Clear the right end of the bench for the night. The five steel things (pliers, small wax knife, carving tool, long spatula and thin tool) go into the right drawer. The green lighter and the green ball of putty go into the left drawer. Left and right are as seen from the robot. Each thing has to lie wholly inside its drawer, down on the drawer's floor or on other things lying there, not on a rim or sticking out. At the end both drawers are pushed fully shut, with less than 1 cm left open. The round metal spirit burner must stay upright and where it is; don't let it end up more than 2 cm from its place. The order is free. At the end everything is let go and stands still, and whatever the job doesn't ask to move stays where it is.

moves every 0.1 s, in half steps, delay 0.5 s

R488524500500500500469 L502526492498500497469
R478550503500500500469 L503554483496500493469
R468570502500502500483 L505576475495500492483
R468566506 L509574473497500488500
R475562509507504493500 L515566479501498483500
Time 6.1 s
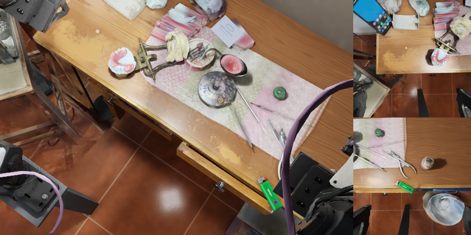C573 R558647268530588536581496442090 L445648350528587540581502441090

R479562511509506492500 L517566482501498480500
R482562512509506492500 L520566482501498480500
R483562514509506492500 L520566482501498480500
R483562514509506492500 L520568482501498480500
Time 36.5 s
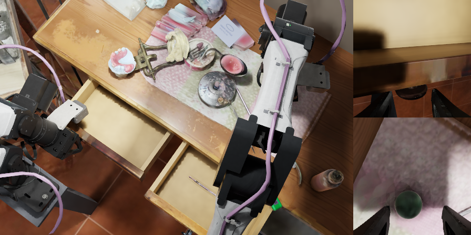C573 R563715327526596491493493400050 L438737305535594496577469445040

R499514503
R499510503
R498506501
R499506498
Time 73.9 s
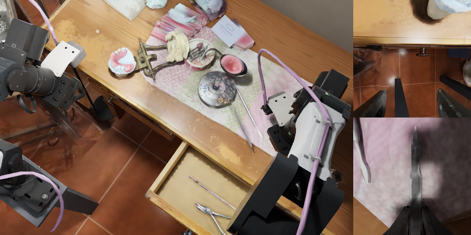C573 R563721302501600500592499540009 L443710332536591521580481444051

R493438497500484500492
R477418486501476497492
R463398484504468495492
R448404479512468492492
R432424473512468492492
R424454468510470493492
R429470475513474494492
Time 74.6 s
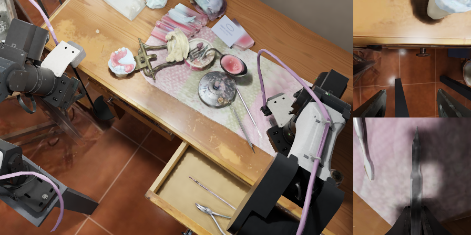C573 R562720299500600496590502543009 L443710332536591521580481444051

R435472480514476493492
R439468487518476491492
R440468492520476490492
R439472490521476491492
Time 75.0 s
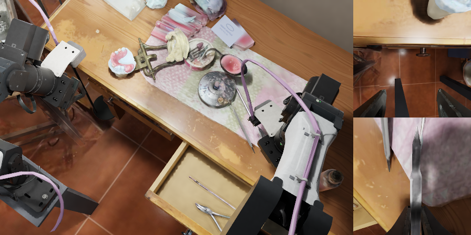C573 R552713292502600496584501554009 L443710332536591521580481444051

R439480487519478492492
R439488487519478492492
R444500491517480494492
R447512496517480494492
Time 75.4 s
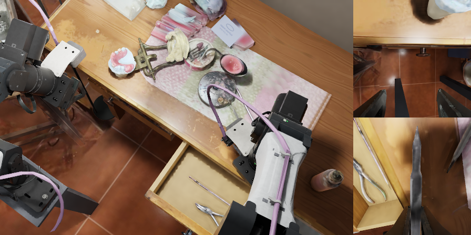C573 R539714284503600497577500563009 L443710332536591521580481444051

R459526503518484495492
R465534509520486494492
R477542520523488495492
R484546530523488495492
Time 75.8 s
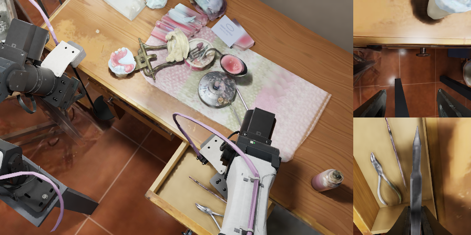C573 R528717276505600498570498572009 L443710332536591521580481444051

R492548539521490496492
R494544542521490496492
R497534543521490496492
R498514544522492497492
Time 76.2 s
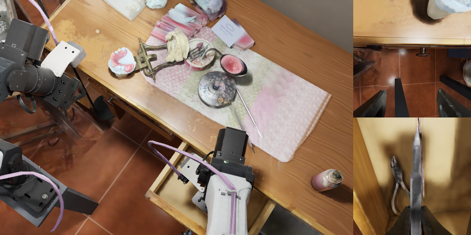C573 R522726271506600499564497576009 L443710332536591521580481444051

R500508543519492497492
R498506542518492498492
R496508534513492498492
R494506528512490500492
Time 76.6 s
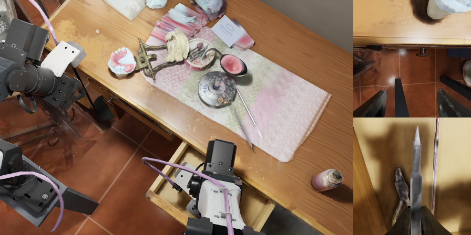C573 R520736270507600501562495578009 L443710332536591521580481444051

R495504529512490500492
R495504529512490500492
R494504528512490500492
R494502528512492500492
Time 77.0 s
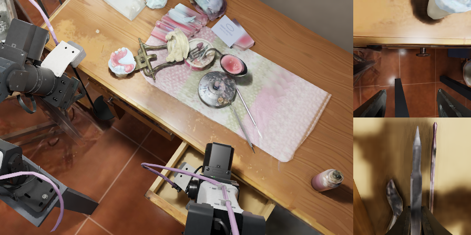C573 R520740271507600504562492578009 L443710332536591521580481444051

R496496527510492501492
R496496524510494501492
R495496525510494501492
R495494525510492501492
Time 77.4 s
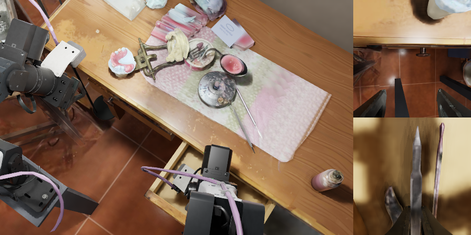C573 R520743271508600504561492579009 L443710332536591521580481444051

R495494525508494502492
R496494524508494502492
R496494524508494502492
R496494524508494502492
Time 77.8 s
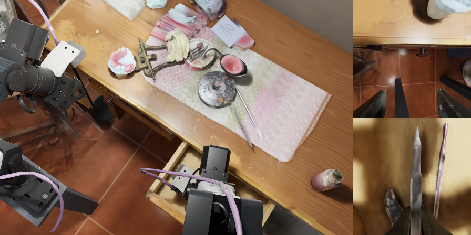C573 R520743271509600505560491580009 L443710332536591521580481444051

R495494525508494502492
R495494525508494502492
R495494525508494502492
R495494525508494502492
R495494525508494502492
R495494525508494502516
R496494524508494502516
R496492524508494502513
R496488524508494502500
R494488520508496502500
R496490519507498503500
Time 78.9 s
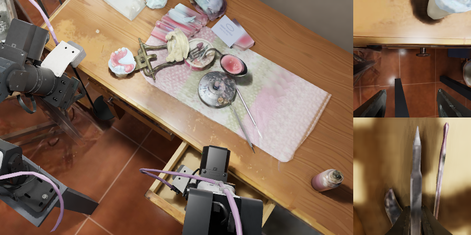C573 R520743271509599505560491580011 L443710332536591521580481444051

R499460520507502503500
R503430519505506504500
R507398514503512505500
R507386500497518509500
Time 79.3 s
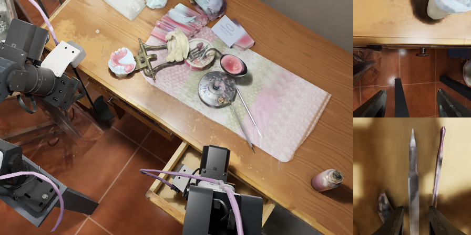C573 R520744272509599506558490581023 L443710332536591521580481444051

R514390493489524512500
R521398491484528515500
R526420500482530516500
R530438509485530517500
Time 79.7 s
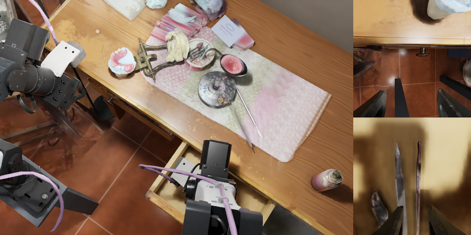C573 R520734279508599515558483580023 L443710332536591521580481444051

R534460519487528516500
R535478525487528516500
R538492533489528517500
R541494540491528515500
